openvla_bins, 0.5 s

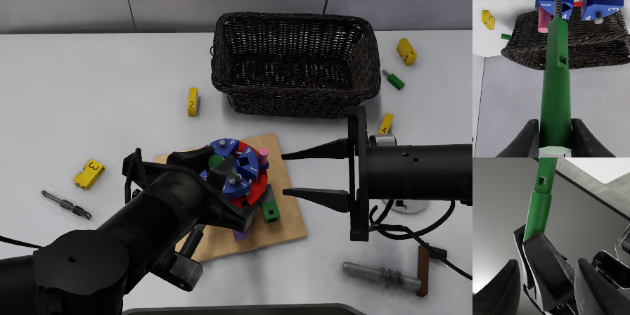R 64 19 506, -95 2 30, 4 100 6, 35. L -23 7 516, 41 -40 82, -89 -39 25, 17. Camera 698, 1 -50 -87

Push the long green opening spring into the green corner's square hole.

128 128 129 128 128 128 88 139 136 120 155 110 163 0
